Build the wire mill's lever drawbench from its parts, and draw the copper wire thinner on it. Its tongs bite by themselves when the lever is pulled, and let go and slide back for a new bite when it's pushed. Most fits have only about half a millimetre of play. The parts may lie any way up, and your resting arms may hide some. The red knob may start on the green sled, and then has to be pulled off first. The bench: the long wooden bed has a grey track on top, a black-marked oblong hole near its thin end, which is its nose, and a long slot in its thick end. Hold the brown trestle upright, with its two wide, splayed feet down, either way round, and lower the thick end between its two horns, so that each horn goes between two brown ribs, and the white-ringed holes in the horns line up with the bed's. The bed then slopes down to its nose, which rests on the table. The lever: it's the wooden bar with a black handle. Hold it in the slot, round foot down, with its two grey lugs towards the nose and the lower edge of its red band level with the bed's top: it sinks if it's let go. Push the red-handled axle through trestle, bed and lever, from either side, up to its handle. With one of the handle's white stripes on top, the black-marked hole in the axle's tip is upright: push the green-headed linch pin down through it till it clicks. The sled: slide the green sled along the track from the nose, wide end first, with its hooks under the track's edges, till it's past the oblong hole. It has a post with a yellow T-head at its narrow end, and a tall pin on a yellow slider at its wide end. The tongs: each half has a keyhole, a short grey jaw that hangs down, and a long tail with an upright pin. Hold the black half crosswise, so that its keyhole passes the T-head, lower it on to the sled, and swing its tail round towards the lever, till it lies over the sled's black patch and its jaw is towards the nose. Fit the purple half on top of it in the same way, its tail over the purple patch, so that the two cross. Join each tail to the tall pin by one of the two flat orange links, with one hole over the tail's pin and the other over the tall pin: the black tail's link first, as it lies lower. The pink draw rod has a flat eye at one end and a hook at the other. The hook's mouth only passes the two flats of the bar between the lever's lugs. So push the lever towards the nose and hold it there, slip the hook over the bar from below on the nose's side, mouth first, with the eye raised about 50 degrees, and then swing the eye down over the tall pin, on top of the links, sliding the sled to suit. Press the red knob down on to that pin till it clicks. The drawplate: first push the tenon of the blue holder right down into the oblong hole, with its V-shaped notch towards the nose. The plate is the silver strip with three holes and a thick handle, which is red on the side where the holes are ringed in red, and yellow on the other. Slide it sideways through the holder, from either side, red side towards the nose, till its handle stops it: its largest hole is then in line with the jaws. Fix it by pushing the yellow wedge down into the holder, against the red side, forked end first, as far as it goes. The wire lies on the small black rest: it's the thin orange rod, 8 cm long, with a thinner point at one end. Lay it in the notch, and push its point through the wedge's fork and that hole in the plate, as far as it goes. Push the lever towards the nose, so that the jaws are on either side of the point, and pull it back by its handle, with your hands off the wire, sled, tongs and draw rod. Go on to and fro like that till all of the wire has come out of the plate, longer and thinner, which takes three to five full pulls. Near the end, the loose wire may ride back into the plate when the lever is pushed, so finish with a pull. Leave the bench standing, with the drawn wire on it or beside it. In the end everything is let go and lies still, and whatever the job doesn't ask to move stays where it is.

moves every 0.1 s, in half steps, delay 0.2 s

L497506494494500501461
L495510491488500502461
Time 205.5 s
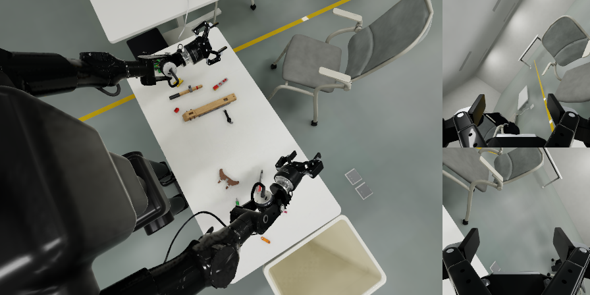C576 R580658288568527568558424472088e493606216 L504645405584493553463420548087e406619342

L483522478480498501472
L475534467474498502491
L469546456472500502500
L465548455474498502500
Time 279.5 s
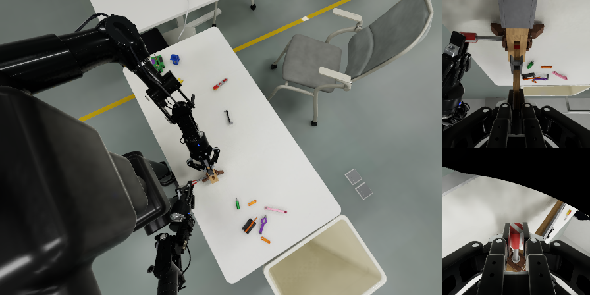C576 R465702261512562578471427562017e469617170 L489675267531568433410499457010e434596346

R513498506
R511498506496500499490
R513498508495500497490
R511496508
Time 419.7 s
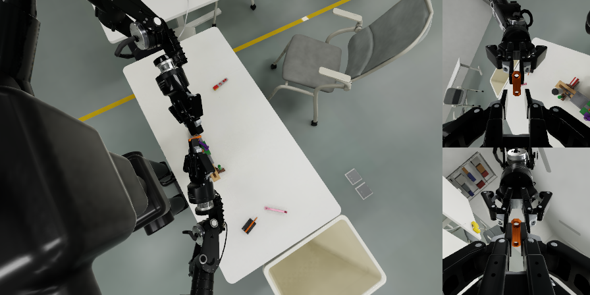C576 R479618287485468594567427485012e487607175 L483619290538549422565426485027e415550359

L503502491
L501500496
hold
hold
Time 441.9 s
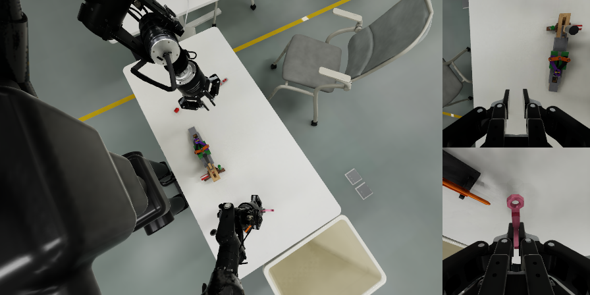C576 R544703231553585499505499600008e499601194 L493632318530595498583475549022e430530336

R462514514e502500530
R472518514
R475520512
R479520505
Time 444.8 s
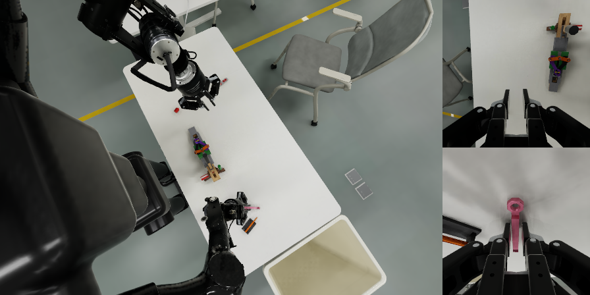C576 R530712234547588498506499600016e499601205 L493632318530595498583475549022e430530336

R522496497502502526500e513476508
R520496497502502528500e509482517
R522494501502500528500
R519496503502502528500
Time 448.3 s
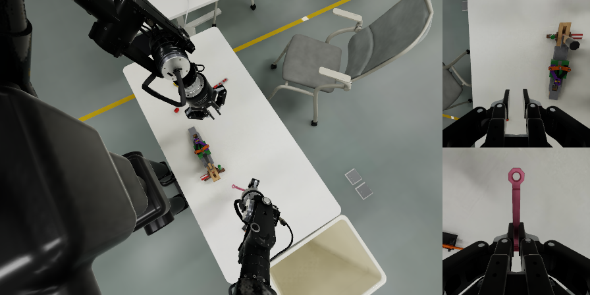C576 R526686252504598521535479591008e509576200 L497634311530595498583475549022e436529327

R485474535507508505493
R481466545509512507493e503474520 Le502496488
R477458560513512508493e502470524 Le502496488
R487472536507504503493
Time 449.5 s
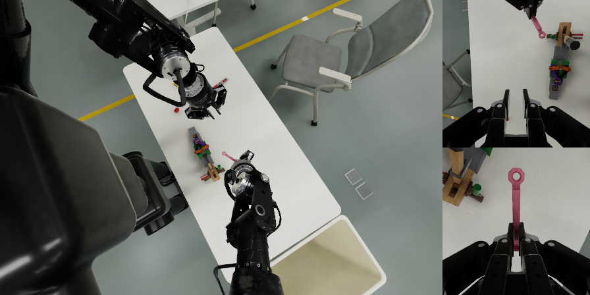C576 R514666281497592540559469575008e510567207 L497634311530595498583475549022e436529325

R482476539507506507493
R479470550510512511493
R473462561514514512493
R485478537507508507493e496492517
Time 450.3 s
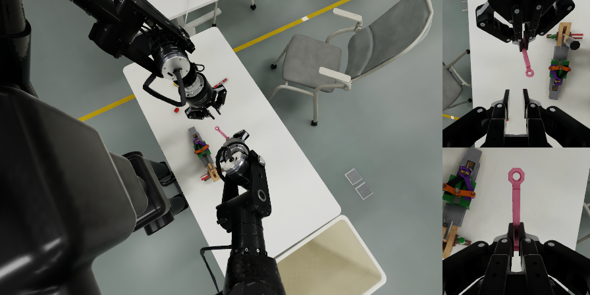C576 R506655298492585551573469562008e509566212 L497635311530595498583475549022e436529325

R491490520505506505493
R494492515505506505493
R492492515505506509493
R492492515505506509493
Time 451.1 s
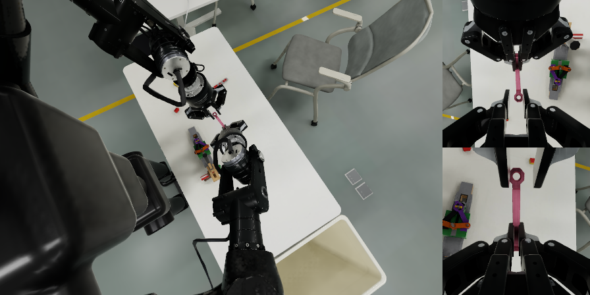C576 R503649307489579560582473551008e509568213 L497635311530595498583475549022e436529325

R497496507503504506493
R499498504
hold
hold
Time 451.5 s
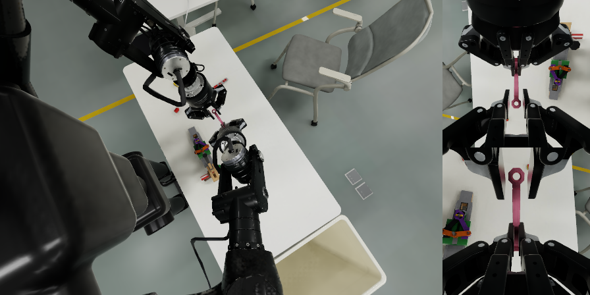C576 R501647309488577563584474548008e509569213 L497635311530595498583475549022e436529325

hold
L502506500
L504512499
L502514500
L502514500
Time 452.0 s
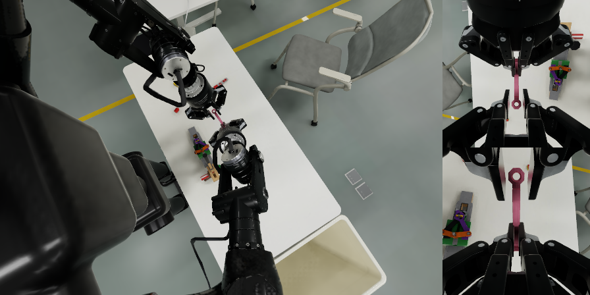C576 R501648309487577563584475547008e509570213 L497635311530595498583475549022e437529325

L502516500
L502514502
L502514502
L504514501
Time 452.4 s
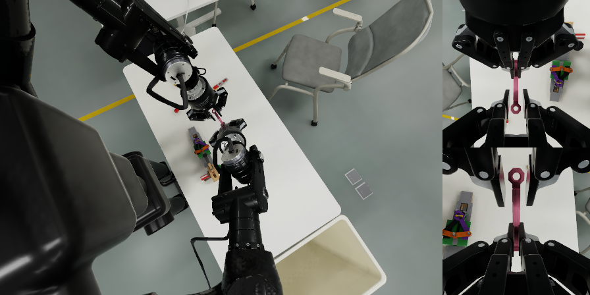C576 R501647309487577563584475547008e509570213 L498637311530595498583475549022e438531325

L504516499
L506516499
L504512499
L504510501
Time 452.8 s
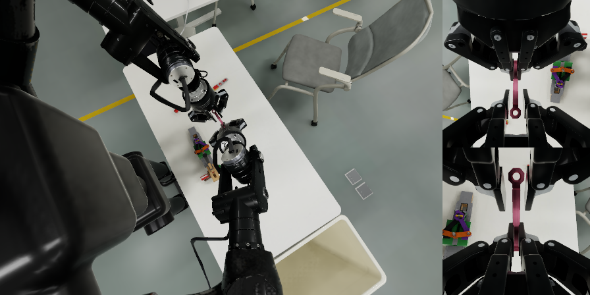C576 R501647309487577563584475547008e509570213 L499640311530595498583475549022e440532325

L502506502
hold
hold
hold
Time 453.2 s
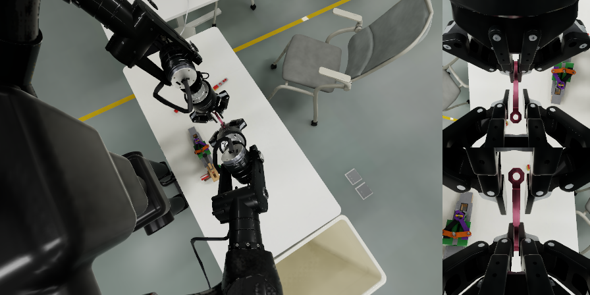C576 R501647309487577563584475547008e509570213 L499642311530595498583475549022e441534325

L500502500500498498479
L500500500500498498479
L498500498500500500489
L500500500500500500493
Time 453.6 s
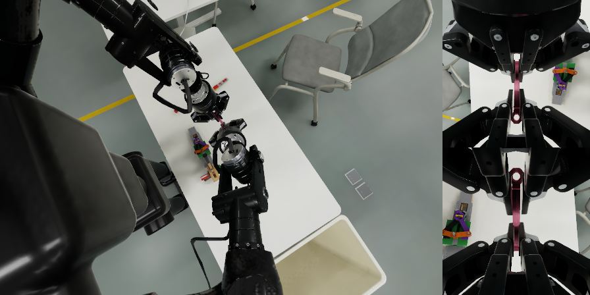C576 R501647309487577563584475547008e509570213 L500642311531595498583474550010e441534325

L500500500500500500493
L500500500500500500493
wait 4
R500500500500500500514
R500500500500500500510
R500500500500500500507
hold
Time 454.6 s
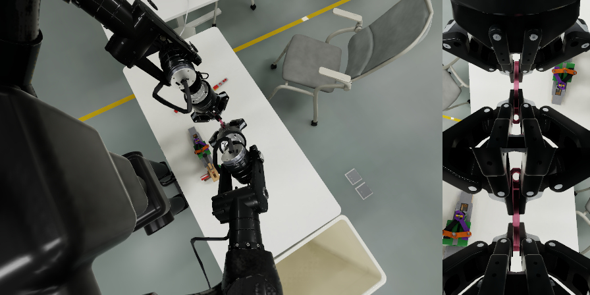C576 R501647309487577563584475547013e509570213 L499642311531595498583474550008e441534325

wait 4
R502486488
R505472477
R507470469502512500500 L493516495497500505493
R509478464504522499500 L488532488495502507493
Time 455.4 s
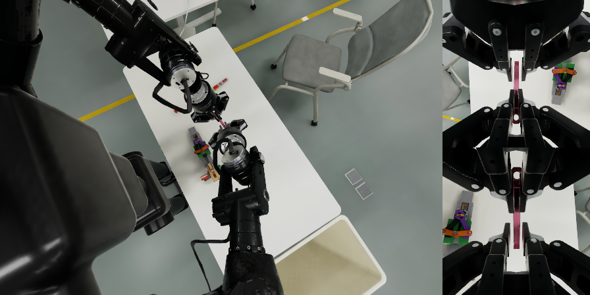C576 R501647309487577563584475547017e509569212 L499642311531595498583474550008e441534325

R505492453504526501500 L481552483493504507493
R506500445507528503500 L479564479493504507493e521548521
R504504457505520503500 L481550485495502507493e515542522
R504508457505520503500 L481550483495500507493
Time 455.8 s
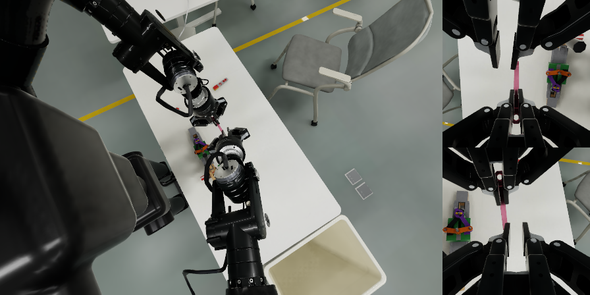C576 R504642301498574567591473533017e510567201 L497649309527596494585479549008e444538326

R505510453507522503500 L481558483497500505493
R500516447505522503500 L476560477495502507493
R504518445507522503500 L474560476495502507493e515556518
R503522439509524505500 L476564477495502507493e513562520
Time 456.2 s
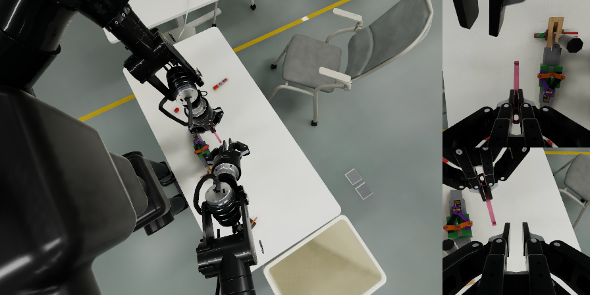C576 R505643292508571570595473517017e509570191 L493660305523597491586484549008e447547329

R504524445507522503500 L477556479495500507493
R499528441507522503500 L481550479495502505493
R501530437511524504500 L480550475495502505493
R499530441507520505500 L483542480497502505493
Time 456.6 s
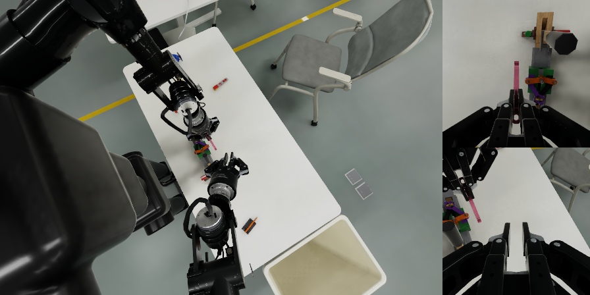C576 R507646281519567572596473500017e506574181 L489671301519597488587489548008e450557331

R501530441507520505500 L485534478497502505493e502542512
R503530439511522504500 L487532478495502505493e498544514
R500534443507518505500 L485528482495500505493
R500532445509520505500 L489520481497500505493
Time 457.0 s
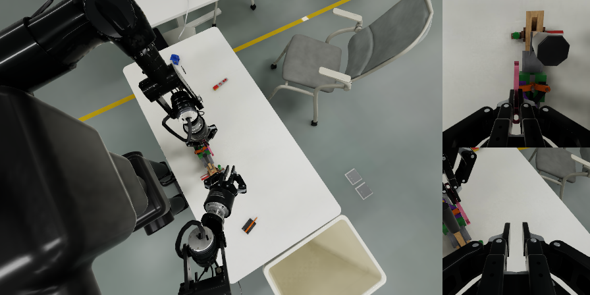C576 R509651270529561574596476483017e502577173 L486679297516598485588493546008e451564331

R505534439515524506500 L490516473495502505493
R500534447509518505500 L493512479495502505493
R500532449509520505500e467528469 L495510482e499520504
R501526453513522504500e463534467 L498508486498502502493e497520507
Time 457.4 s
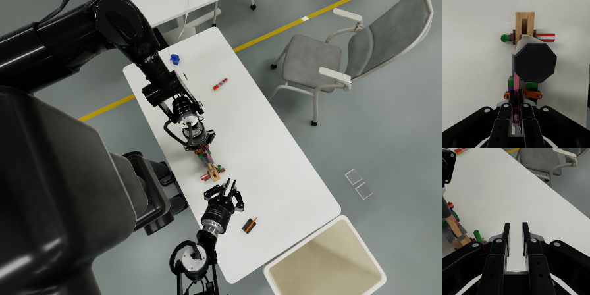C576 R510656259538555574593481467017e498581166 L483683293512598482589497546008e452569331

R497534450509518507500 L494508489
R499526464509516505500 L497506494498500502493
R501518469510516502500 L499504494
R496516476510512502500e469526480 L501502496
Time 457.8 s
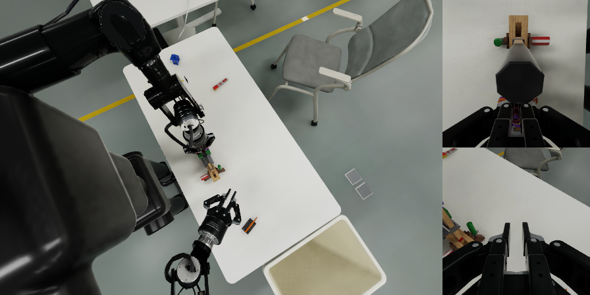C576 R511661251546550573588486454017e492586161 L482684291510598481589500545008e451572332

R497516480509510503500e466524479 L499502496
R494516485505508505500
R494512489507506503500
R499506492509508503500
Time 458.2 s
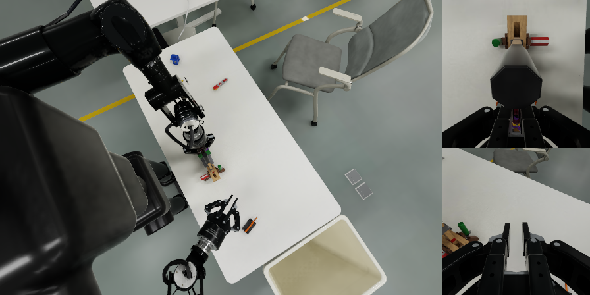C576 R512663246552545572584489446017e488589159 L482685290510598481589500545008e452573331

R498508488509512503500e467522485 Le495508509
R499506490510512502500e459526482 Le495508509
R492514485509510505500
R493510491505504503500
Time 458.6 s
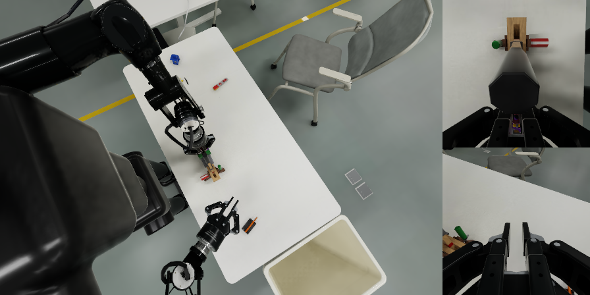C576 R513663244557541571580494440017e484593157 L483685290510598480589500545008e451573332

R496504499
hold
hold
hold
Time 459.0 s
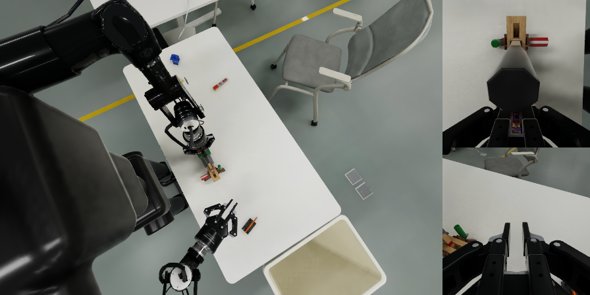C576 R512665242558540571578497437017e481595156 L482685290510598480589500545008e451574332

hold
L504496497
L505492495500502502493
L507490495
L505490495
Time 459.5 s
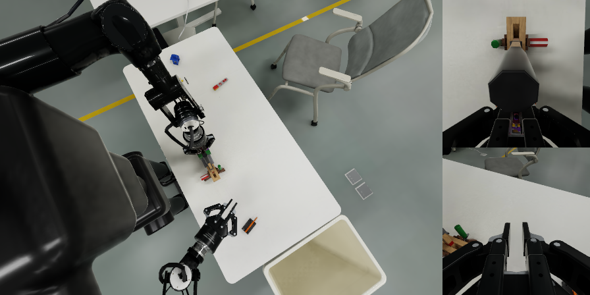C576 R512665243558540571578497437017e481595156 L482685290509598480589500545008e451574332

L501492496
L499494496
L499498496
L497498496
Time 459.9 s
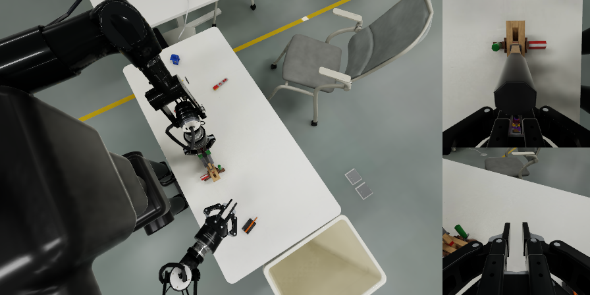C576 R512665243558540571578497437017e481595156 L483683289508598480590501544008e451573332

L499496496
L503494495
L505492495
L505492495
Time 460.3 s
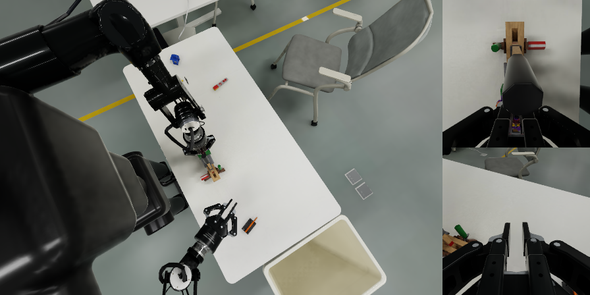C576 R512665243558540571578497437017e481595156 L483683288509598481590501544008e451572332

L504494497
L502494500
L502494500
L500496500
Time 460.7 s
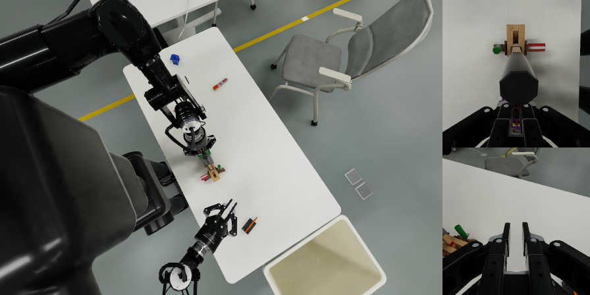C576 R512665243558540571578497437017e481595156 L483682288509598481590501544008e452571331

L500496500
L500496500
L502496502
L500496502
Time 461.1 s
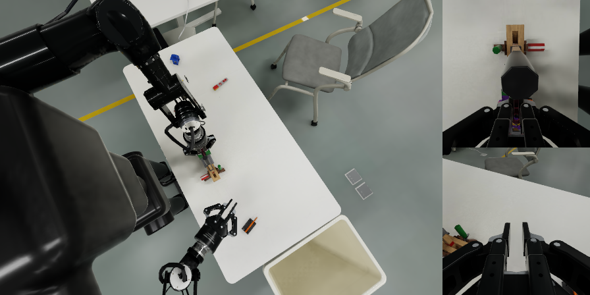C576 R512665243558540571578497437017e481595156 L483681288508598480590501544008e452571332

L500496500
L500494498
L501494496
L501496496
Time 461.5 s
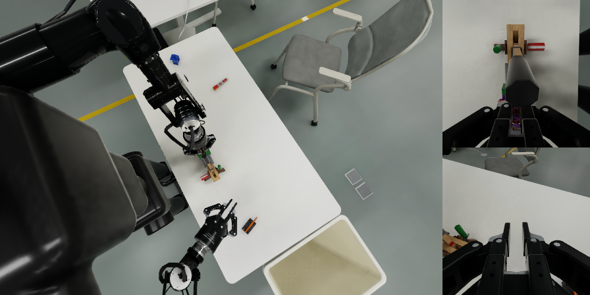C576 R512665243558540571578497437017e481595156 L483680288509598480590501544008e451570332

L502498498
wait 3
L500496498
L500494498500498502493
L498500502494498499493
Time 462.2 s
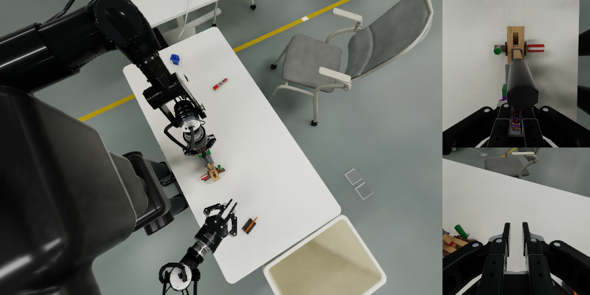C576 R512665243558540571578497437017e481595156 L483680288509598481590501544008e451570332

L499504504489500496493
L495508509485500494493
L497510507481498493493
L495510509481498493493
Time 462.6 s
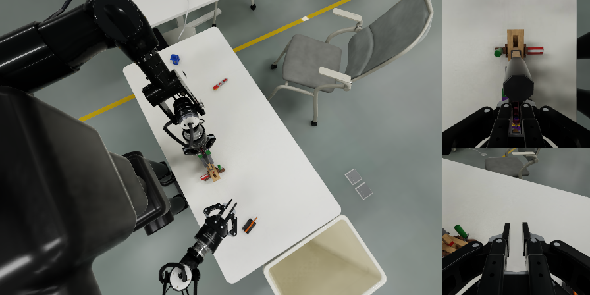C576 R512665243558540571578497437017e481595156 L483679288511596475590501544008e450570334

L495510509482498491493
L495510507482498491493
L495512505481498493493
L495512505481498493493e470532531
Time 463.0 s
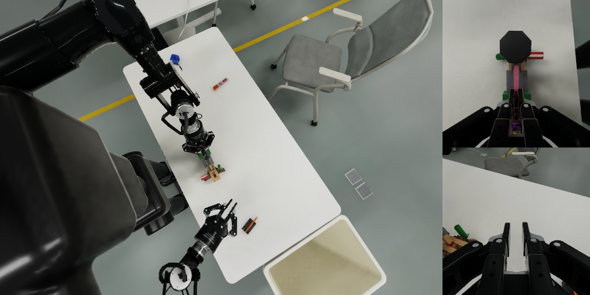C576 R512665243558540571578497437017e481595156 L484680288517592464590501544008e446573340

L495512507482498491493e468534529
L495512505480498491493
L496512503481498493493
L496512503480500491493
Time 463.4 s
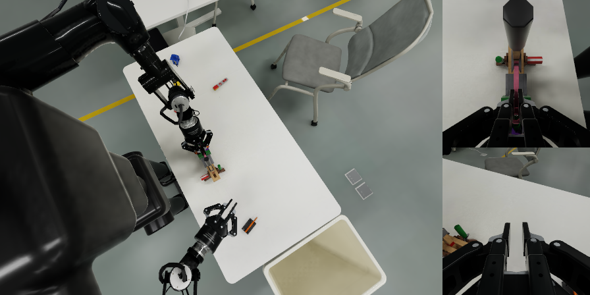C576 R512665243558540571578497437017e481595156 L483682288523584451590501544008e440579346

L498512500478500489493
L496510503487500494493
L496506503
hold
